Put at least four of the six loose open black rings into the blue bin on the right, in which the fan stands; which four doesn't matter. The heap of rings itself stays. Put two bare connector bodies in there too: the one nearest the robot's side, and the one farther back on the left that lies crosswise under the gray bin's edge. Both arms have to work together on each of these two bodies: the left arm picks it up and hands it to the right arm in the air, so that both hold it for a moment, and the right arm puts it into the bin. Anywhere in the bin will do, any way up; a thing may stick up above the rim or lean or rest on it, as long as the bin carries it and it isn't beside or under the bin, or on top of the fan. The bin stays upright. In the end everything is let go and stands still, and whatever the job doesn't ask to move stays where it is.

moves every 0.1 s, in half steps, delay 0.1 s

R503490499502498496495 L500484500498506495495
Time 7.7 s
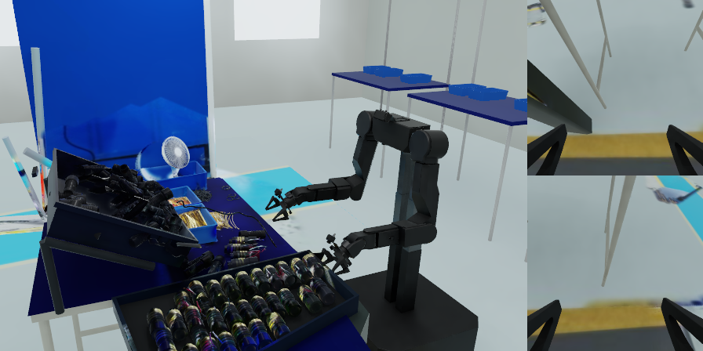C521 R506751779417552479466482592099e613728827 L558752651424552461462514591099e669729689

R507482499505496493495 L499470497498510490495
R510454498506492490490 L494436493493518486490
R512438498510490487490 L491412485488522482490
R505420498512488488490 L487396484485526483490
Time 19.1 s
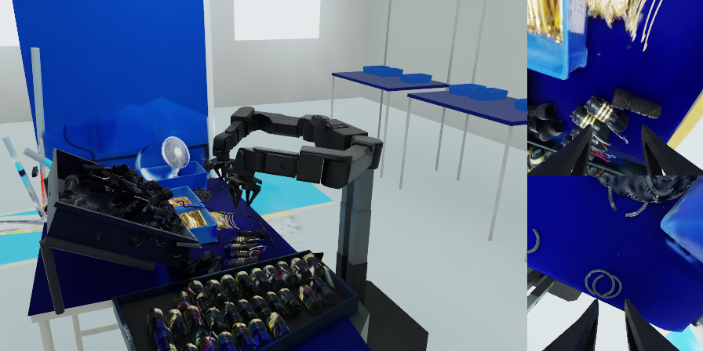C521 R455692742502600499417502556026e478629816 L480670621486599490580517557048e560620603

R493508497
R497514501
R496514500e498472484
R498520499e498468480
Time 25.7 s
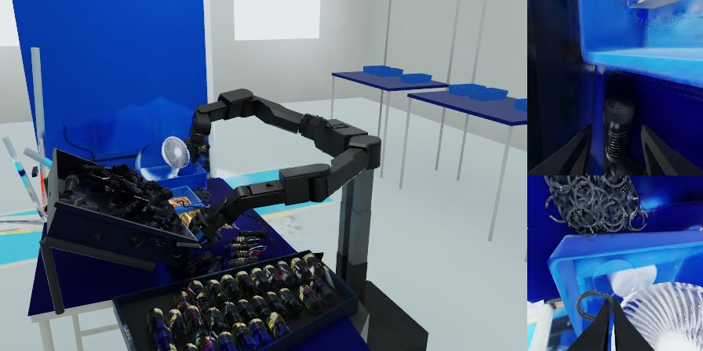C521 R421669736473596505410476464004e477605791 L438689588426565484560575527048e545634609

hold
hold
hold
hold
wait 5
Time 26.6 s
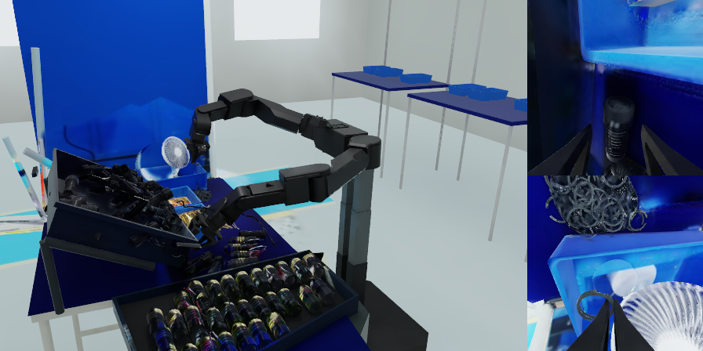C521 R421668736473596505410476464004e477605791 L438689588426565484560575527048e545634609

hold
R498514504 L494508498
R498530506 L486518497
R499554508 L482522497
R504580512 L481520499
R507592516504498495500 L485512494
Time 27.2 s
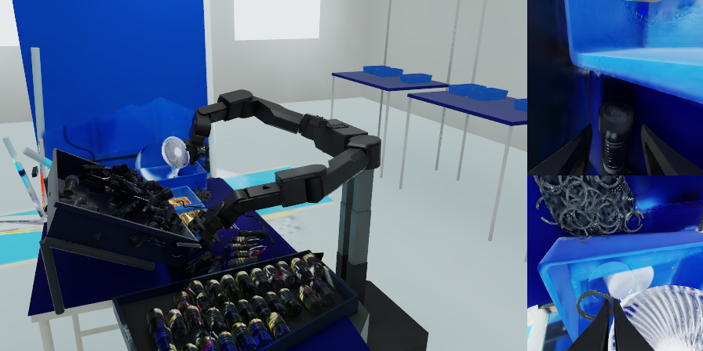C521 R420670736470595503411474464004e476606791 L435692587426565484560575527048e542636612

R505586515 L490508492
R506570511e488548513 L492508493
R506558511e490542513 L491508496
R506538507499500497514 L492510499500500500495
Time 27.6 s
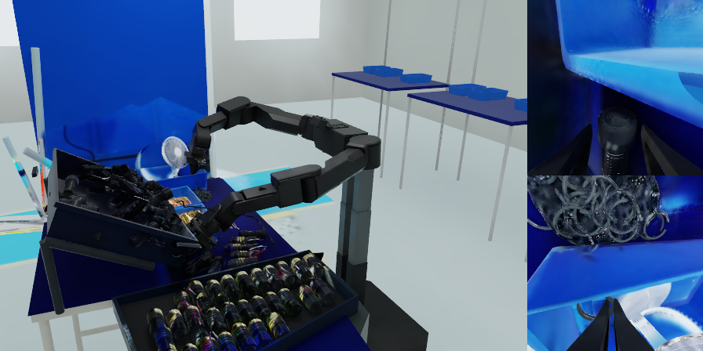C521 R419685738471596504411475463004e473614793 L433694586425565484560575528048e537637615

R504520506501500498510 L493514501500500500495
R504512506501500498506 L496516500498500499495
R504512506 L497518501
R505496504 L500516504501500498490
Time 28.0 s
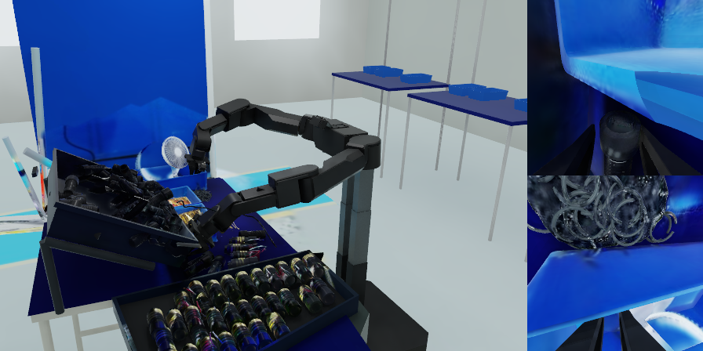C521 R420687738472596504410475463014e473616794 L431695586425563484558577527042e536637616

R506478502 L502516505502500496490
R504452495 L502512505502502496490
R499426491 L500510504501500498490
R497432490 L502510505501500498495
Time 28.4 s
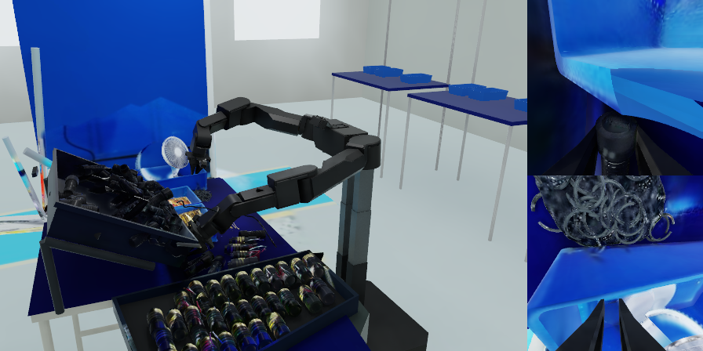C521 R421682737474596504410477463014e474614794 L431696586424563484558577527034e535638617

R519456480503500499508 L502510505501502498495
R543474468503498493508 L502510505501502498495
R541480469502494496505 L503508503501500498505
R549496466502492494500 L503506510
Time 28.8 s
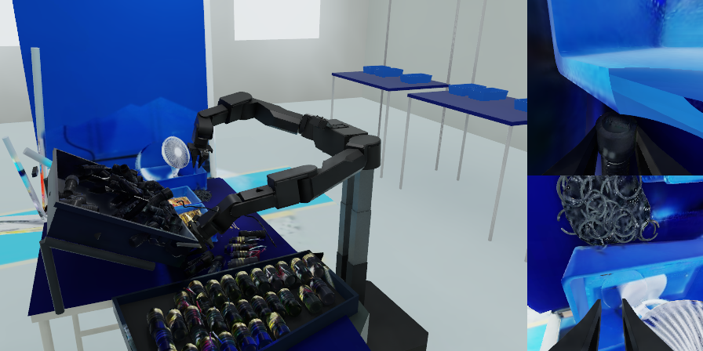C521 R426673734476597503409479464020e475608793 L431696586424563483558577527034e535638617

R560512464502494490500 L501502518
R558518463503492493500 L501500520
R561522462501492492500 L502494531504504500500
R565526464500494489500e501490477 L506488533
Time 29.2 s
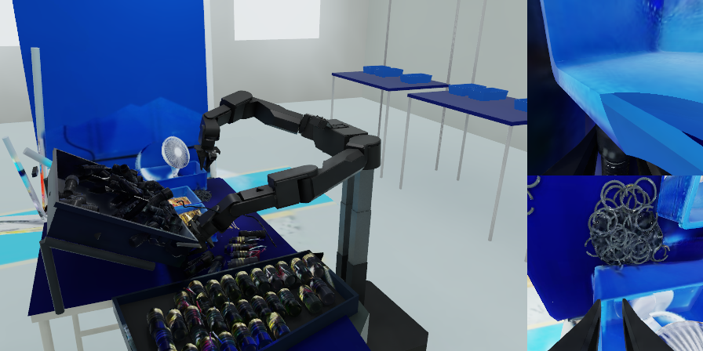C521 R434673728480598502409483463021e476607792 L431696586425564481559577526034e535638617

R561528467502492490500e500490474 L504486538504506500500
R559526468506492492500 L513470536504506502500
R563526463502494490500 L526456532
R559530468502492490500 L531448526
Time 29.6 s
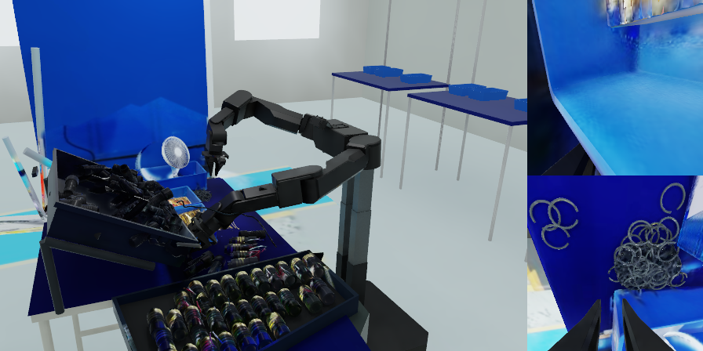C521 R446678720488599500409489461021e475606788 L434696592427566482561575526034e540637613

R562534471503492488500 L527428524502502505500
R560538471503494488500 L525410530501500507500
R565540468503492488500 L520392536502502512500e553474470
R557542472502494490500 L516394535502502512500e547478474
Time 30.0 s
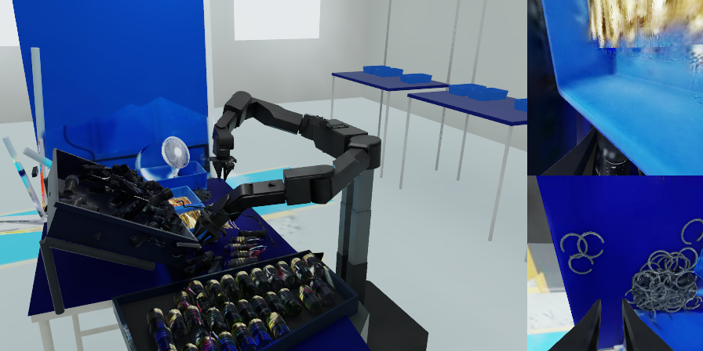C521 R456682714493600500409494459021e475607784 L442690598429568483564572527034e548634607

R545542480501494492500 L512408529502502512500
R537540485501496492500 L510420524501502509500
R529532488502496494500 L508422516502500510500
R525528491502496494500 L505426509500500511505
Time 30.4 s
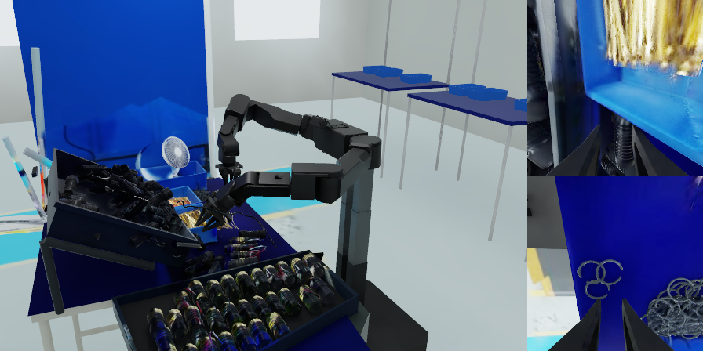C521 R463688710498600499409498458021e473610781 L445681605429568484563573526029e553632604

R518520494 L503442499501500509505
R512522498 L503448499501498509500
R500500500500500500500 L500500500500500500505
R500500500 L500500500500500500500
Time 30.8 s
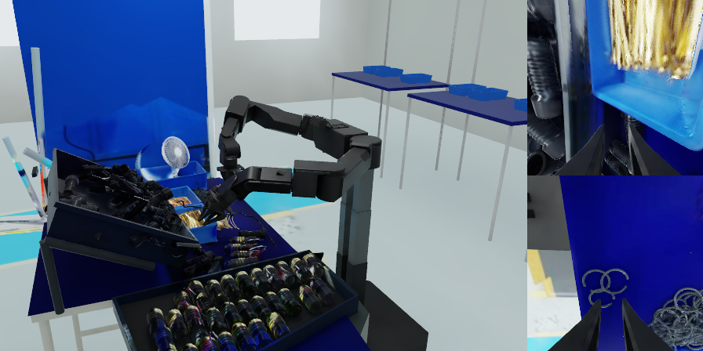C521 R464690709499600499410499457021e473611780 L446678607428568484563573526023e555631604

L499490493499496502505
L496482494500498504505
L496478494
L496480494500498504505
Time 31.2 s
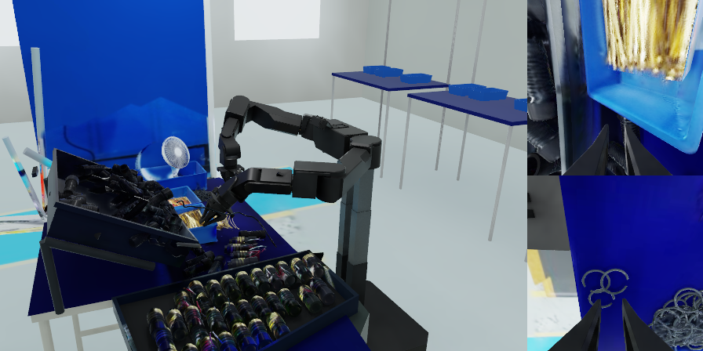C521 R464690709499600499410499457021e473611780 L447680607429569484564572526015e555632603

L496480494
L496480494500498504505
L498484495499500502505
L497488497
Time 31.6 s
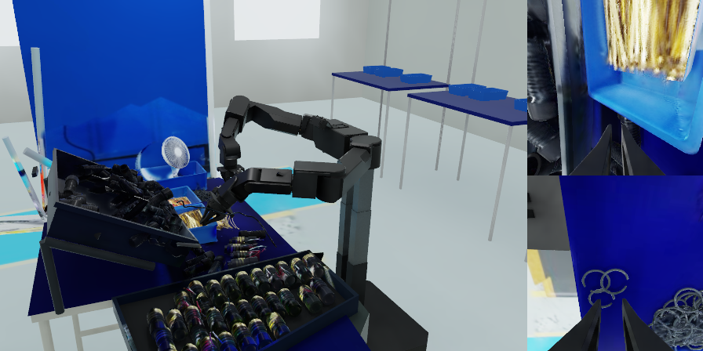C521 R464690709499600499410499457021e473611780 L447680607429568484564573526008e555632603

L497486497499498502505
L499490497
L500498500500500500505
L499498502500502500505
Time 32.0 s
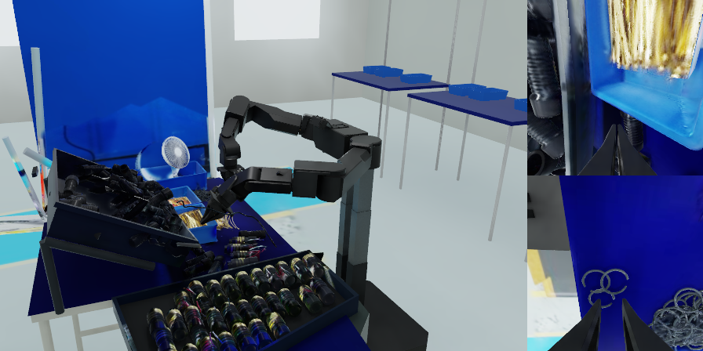C521 R464690709499600499410499457021e473611780 L447679607429568483563573526001e555631603

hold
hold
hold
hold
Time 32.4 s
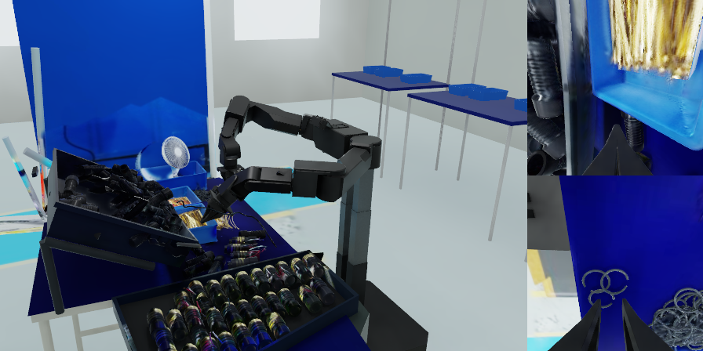C521 R464690709499600499410499457021e473611780 L446678607428568484563573526000e555631604

hold
R503502499 L501500492504500495540
R504506500 L503500486510502491540
R509512499 L499496480514502488540
R513520501503496499500 L498498480515504485521
R514526503 L496500479515504485509
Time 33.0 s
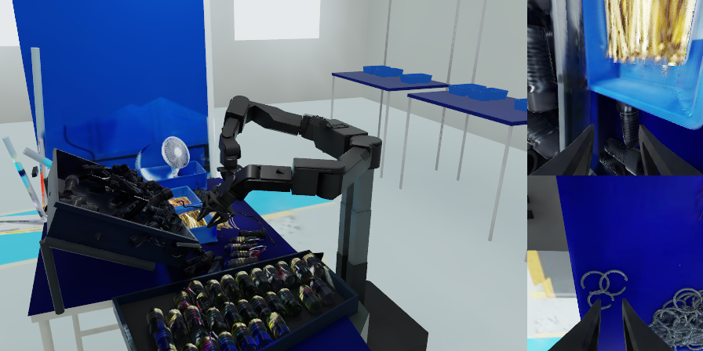C521 R464690709499600499409498458021e473611779 L448678604432573490568567529043e555629604

R510528502 L498502473513502484500
R507522505 L500506470512502481500
R505518504 L496506468511500483500
R505514504 L487518475506498490500
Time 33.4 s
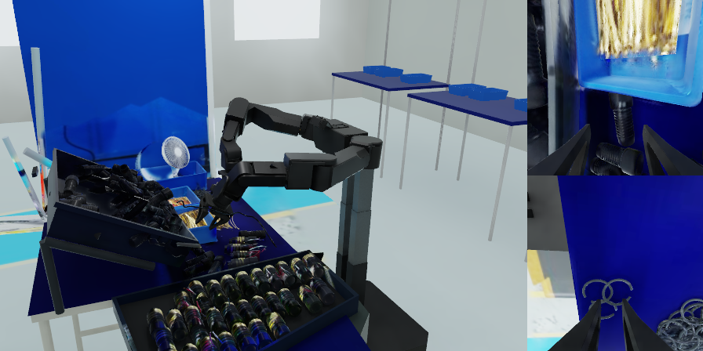C521 R466694709499600499410499456021e472613778 L448679601443582504578553533051e547625609

R505512504e496514505 L484530481502496494500
R505510504e496514505 L489536489
R506508502 L494534493
R500502504 L497538497
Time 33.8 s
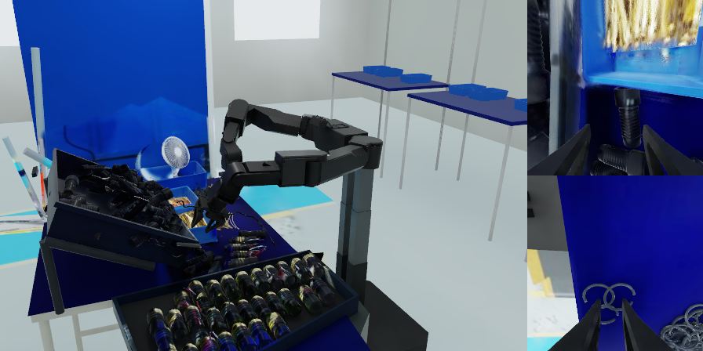C521 R466695708500600500410499456021e472615778 L446680597444583506579550535051e541623614

R500502504 L496536500
R500502504 L495532502
L494532504
L495532502
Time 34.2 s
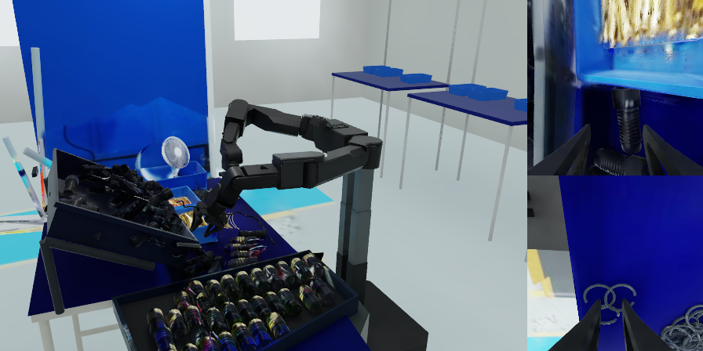C521 R466695709499600500410499456021e472615778 L445684597445583506579550535051e539625615

L495530502
L498524504
L500520504
L500518504
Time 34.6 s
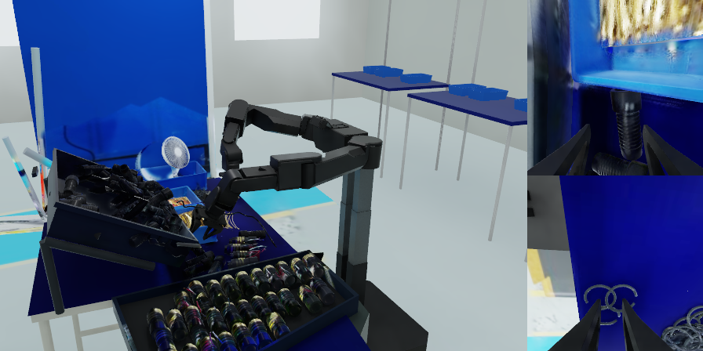C521 R467695709500600500410500456021e472615778 L444686596445583506579550535051e537626617

L500518504
L500518504
L500514506
L498506504
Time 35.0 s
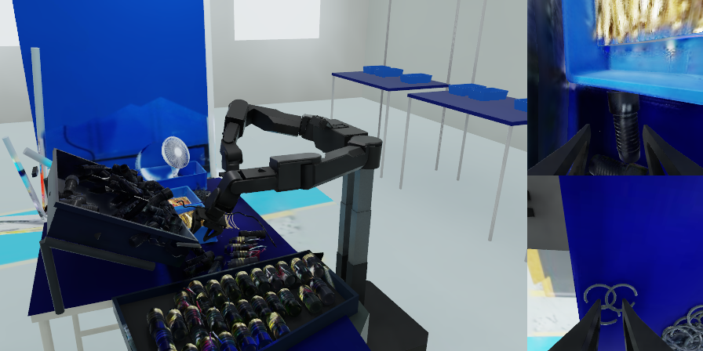C521 R466696709500600500410500456021e472615778 L444687596446584506579549535051e537626617

hold
hold
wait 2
R499504502 L500506504501500498500
R501508503 L499514508502498496500
